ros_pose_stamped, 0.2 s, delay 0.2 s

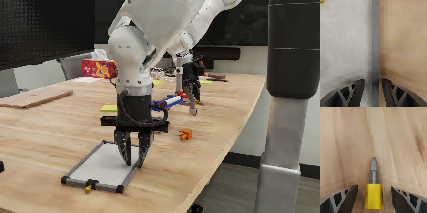R 328 -157 16, -35 5 -94, 14 99 0, 38. L 290 429 19, 0 1 -100, -98 -19 -1, 20. Camera 28 880 294, 39 -88 -27, -91 -40 0
right_pose: {position: {x: 0.3281, y: -0.1575, z: 0.0155}, orientation: {x: -0.070, y: -0.981, z: -0.013, w: 0.180}}
right_gripper: {position: 0.0379}
left_pose: {position: {x: 0.2901, y: 0.4289, z: 0.0191}, orientation: {x: -0.770, y: 0.638, z: 0.000, w: 0.004}}
left_gripper: {position: 0.0203}

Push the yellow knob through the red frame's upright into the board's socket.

right_pose: {position: {x: 0.3282, y: -0.1575, z: 0.0156}, orientation: {x: -0.069, y: -0.981, z: -0.013, w: 0.179}}
right_gripper: {position: 0.0333}
left_pose: {position: {x: 0.2902, y: 0.4291, z: 0.0192}, orientation: {x: -0.770, y: 0.638, z: 0.000, w: 0.004}}
left_gripper: {position: 0.0180}
